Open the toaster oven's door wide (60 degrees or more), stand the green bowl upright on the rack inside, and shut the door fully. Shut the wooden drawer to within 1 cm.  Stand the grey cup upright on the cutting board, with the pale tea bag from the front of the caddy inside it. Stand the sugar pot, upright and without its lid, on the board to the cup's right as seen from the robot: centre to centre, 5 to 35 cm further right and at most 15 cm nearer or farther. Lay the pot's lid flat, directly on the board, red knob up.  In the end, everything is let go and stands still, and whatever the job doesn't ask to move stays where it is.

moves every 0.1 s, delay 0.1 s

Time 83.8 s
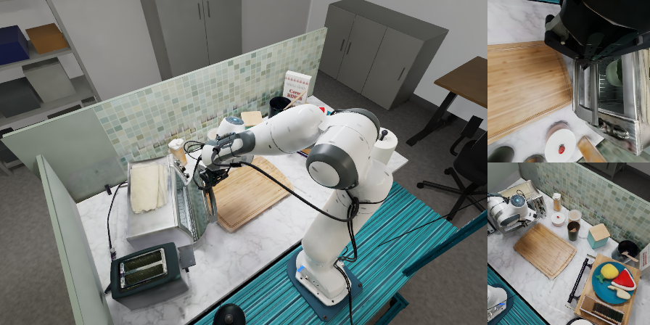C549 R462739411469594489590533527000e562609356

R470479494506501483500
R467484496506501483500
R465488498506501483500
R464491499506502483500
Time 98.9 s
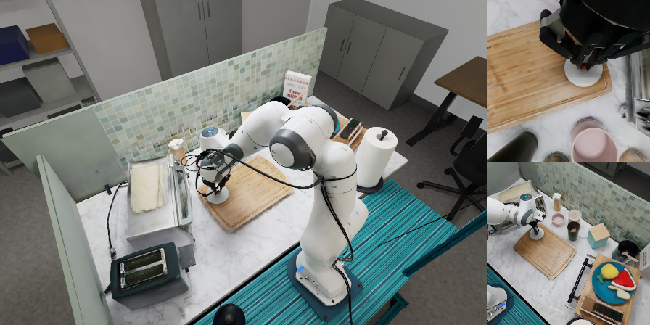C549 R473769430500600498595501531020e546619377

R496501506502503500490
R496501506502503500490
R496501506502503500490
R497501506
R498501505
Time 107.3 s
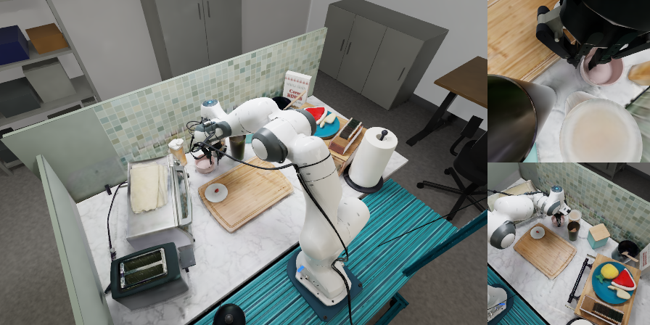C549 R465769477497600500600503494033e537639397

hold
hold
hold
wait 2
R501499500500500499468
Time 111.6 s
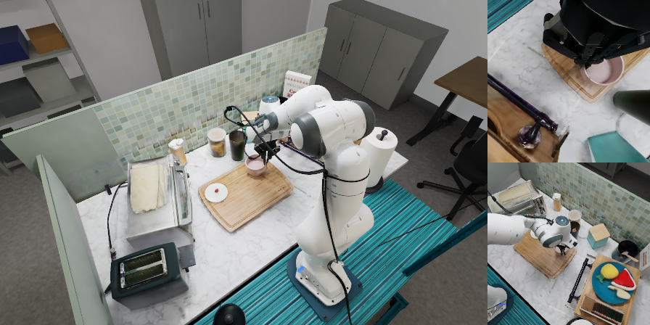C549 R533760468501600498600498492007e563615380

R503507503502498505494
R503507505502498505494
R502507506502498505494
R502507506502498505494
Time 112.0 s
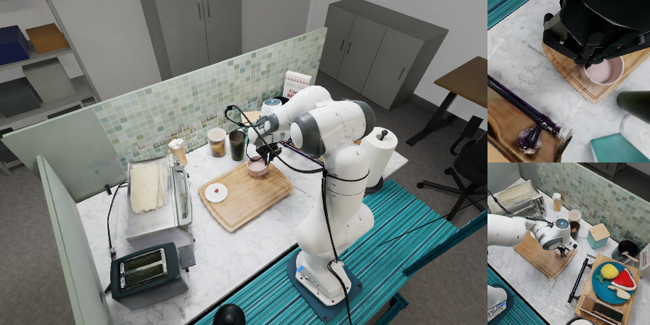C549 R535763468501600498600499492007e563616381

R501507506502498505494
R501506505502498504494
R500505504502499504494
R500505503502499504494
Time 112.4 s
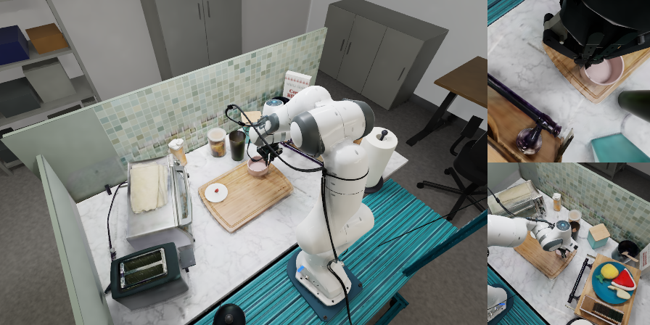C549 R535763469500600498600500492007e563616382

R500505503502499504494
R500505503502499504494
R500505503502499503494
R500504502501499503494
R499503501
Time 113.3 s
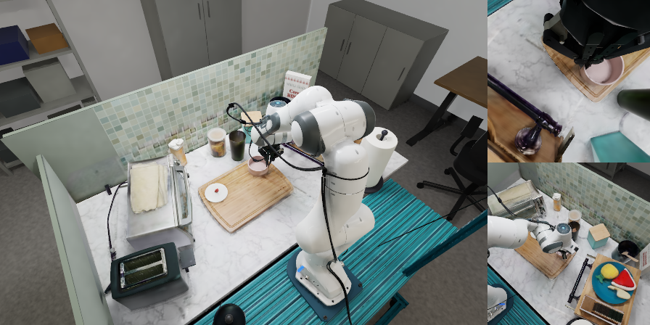C549 R536764470497600500600503493006e564616382

R498501499
R499501499500500500526
R499501499500500500526
R499501499500500500526
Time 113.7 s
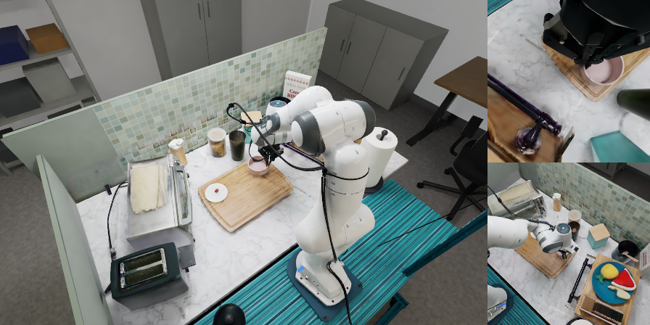C549 R536765470497600500600503493019e564616382

R499500499500500500514
R499497500
R500495500
R500495500
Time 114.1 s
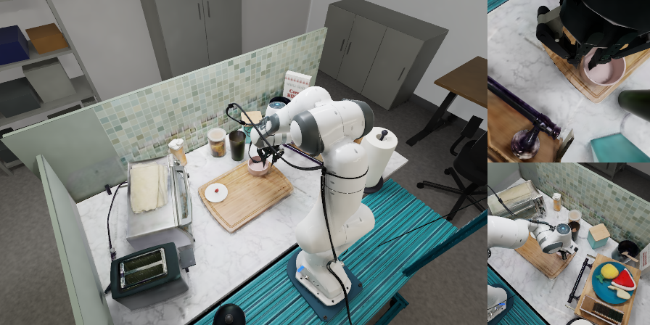C549 R535766470497600500600503493033e564617383

R500495500
R500495500
R500495500
R500495500
R500482500
R500468499
R494454504
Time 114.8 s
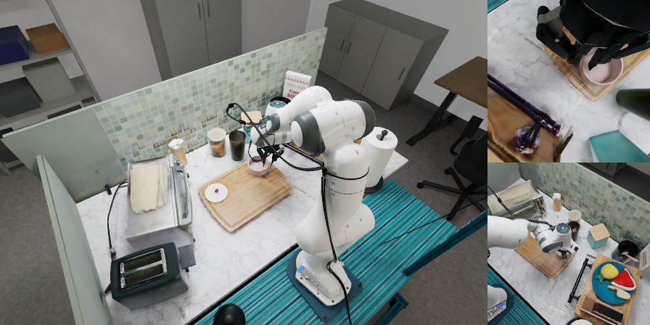C549 R535763470496600501600504494033e565615381

R489444509
R480442519
R472446527
R465454534499501499500
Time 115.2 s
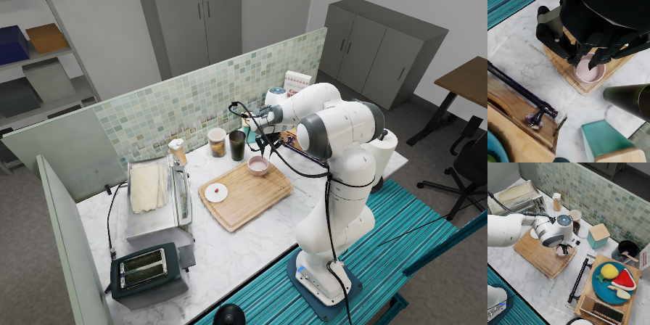C549 R530745474494600501600506494033e566613376

R461461538
R461475540
R463489541498501498500
R467501539498501498500
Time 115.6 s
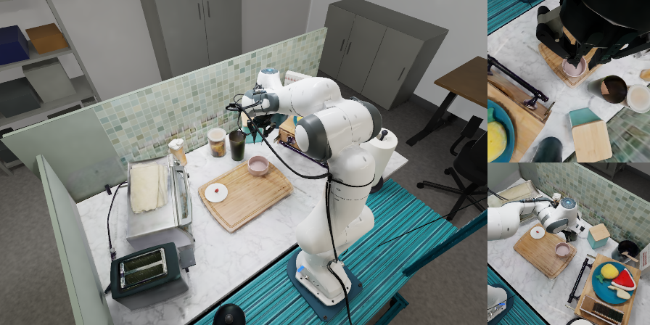C549 R519731483493600502600507495033e564614377

R476509532498501497500
R479513528498502497500
R482513524498502497500
R483512521498502497500
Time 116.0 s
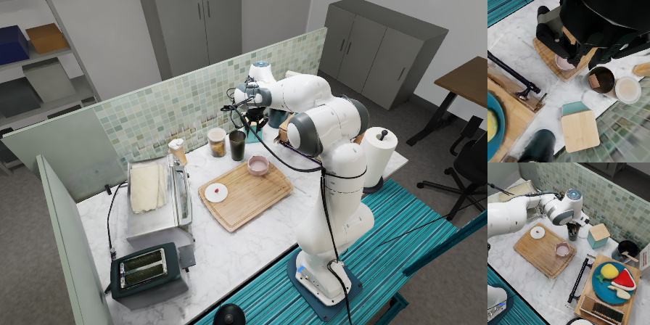C549 R513731490493600502600507495033e561618384

R485511519498502497500
R487510516498502497500
R489510515498502497500
R490510513499501497500
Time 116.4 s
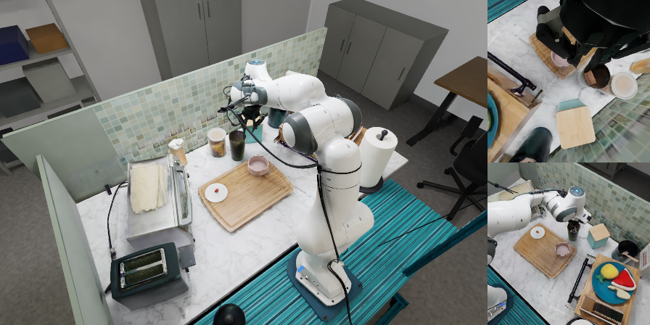C549 R509731494493600501600507495033e559621388

R491510513499501498500
R491511512499502497500
R492511511499502497500
R494511509498502497500
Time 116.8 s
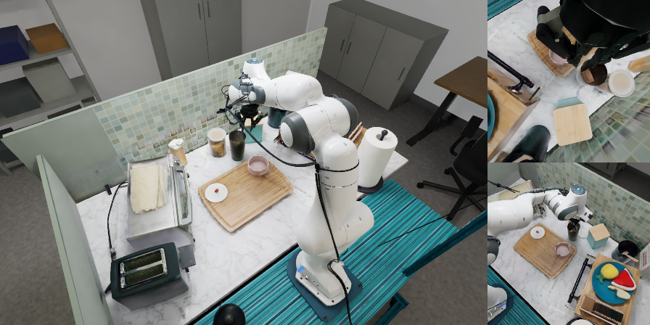C549 R507731496493600501600507495033e558622390

R496511507498502497500
R498510506499502497500
R498510505499502497500
R498510504499502497500
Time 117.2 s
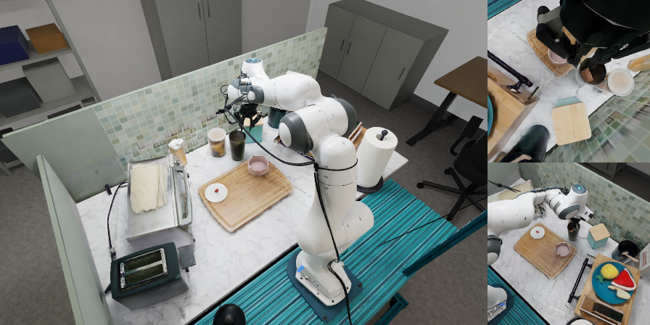C549 R506732497493600501600507494033e557623391

R499509504
R500507505
R503504504
R504501503
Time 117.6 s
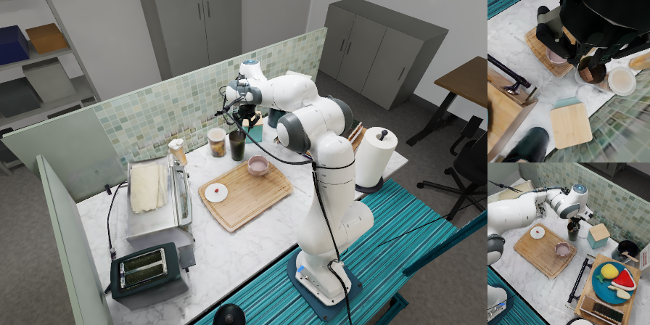C549 R505734498494600500600506493033e556625393

R504498501
R503497499
R502497498
R501498498
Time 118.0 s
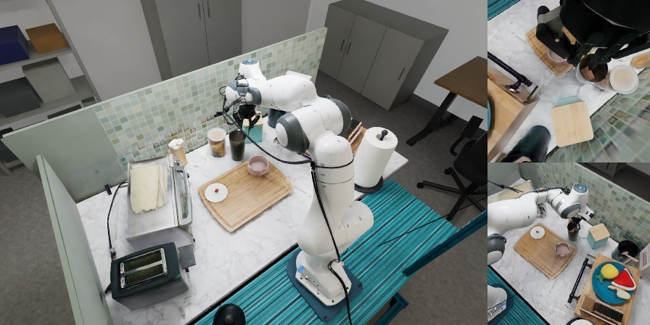C549 R506734499496600500600504493033e555625393

R501499497
R501499497
R501499497
R501499497
R501499497
R501499497
R501499497
R501500497
R501500498
R501501498
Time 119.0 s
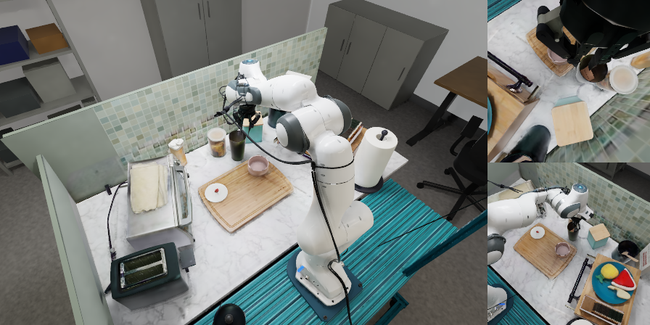C549 R506734498496600500600504493033e555625393

hold
hold
hold
hold
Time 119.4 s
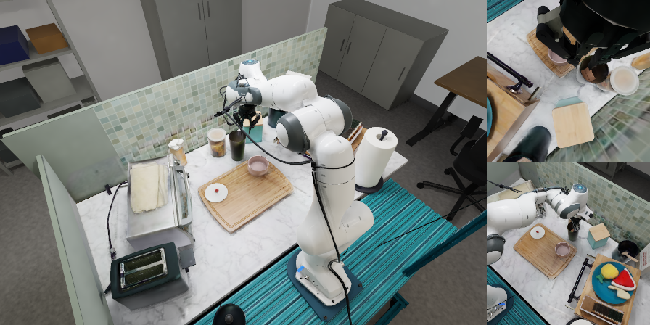C549 R506734497496600500600504493033e555625393

R499500502
R499507502
R500513502
R500518502
R500519502
R499518503
R498517505
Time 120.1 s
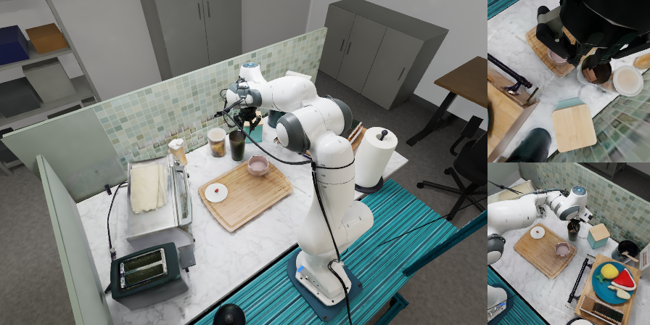C549 R507738496496600500600504493033e555625393

R498516506
R498516506
R497517506
R497514506
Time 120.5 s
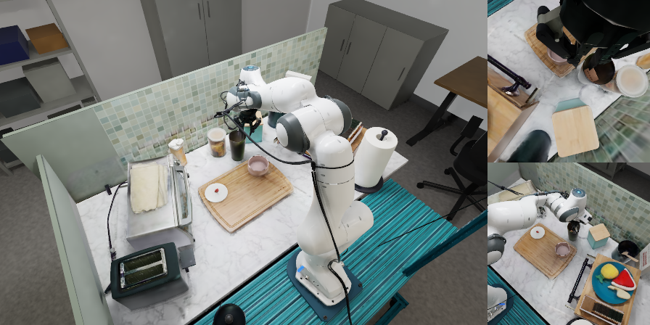C549 R507740496496600500600504493033e555625393

R497511507
R497508507
R497507507
R497506507
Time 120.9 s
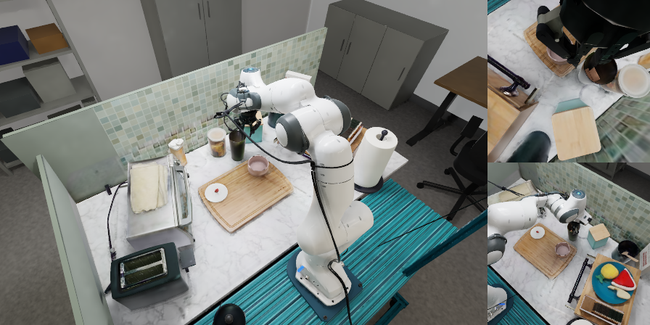C549 R507742496496600500600504493033e555626394

R497506507
R497506506
R497504505
R497502505
R498499504
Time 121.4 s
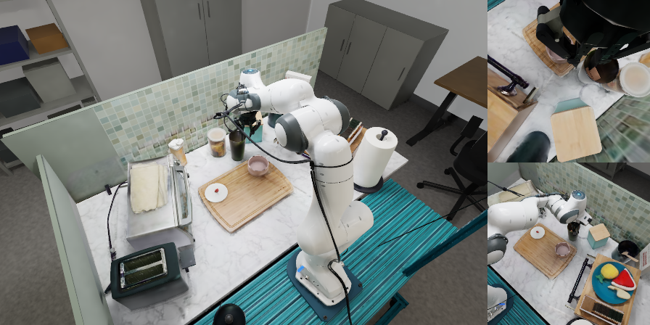C549 R507744497496600500600504493033e555626394

R498498503
R499498501
hold
R500500497
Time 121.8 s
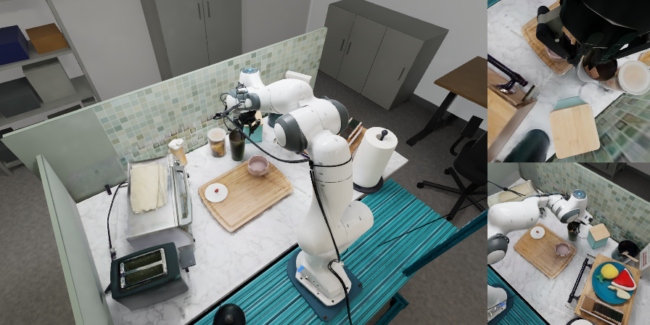C549 R506743499496600501600504493033e554627395

R501500497
R501500497
R501500497
hold
hold
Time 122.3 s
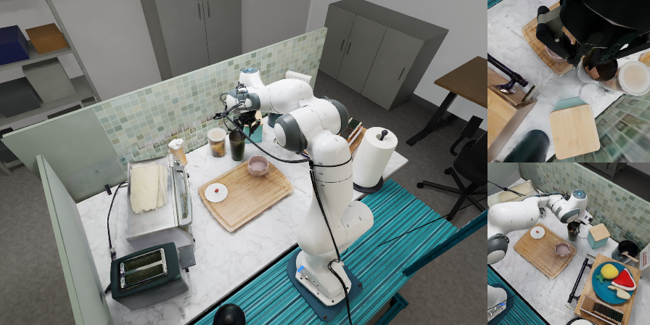C549 R506743498496600500600504493033e554627395

hold
hold
R500499499500500501468
R500499499500500501468
R500499499500500501469
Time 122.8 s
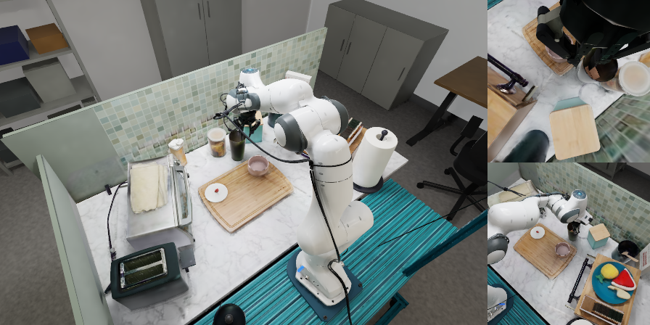C549 R506743498496600500600504493015e554627395

R499499499500500501485
hold
R500501498
R500501498
